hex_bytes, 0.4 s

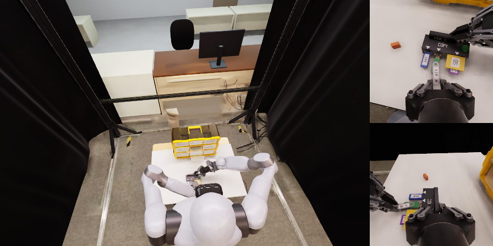R 36 1335 499, -76 65 -5, -7 0 100, 13. L 34 1364 384, -12 91 41, 95 -2 31, 18. Camera 1383, -2 78 63, 100 3 0

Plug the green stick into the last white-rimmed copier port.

80380A8037F88057FEF62822805811800800800F76
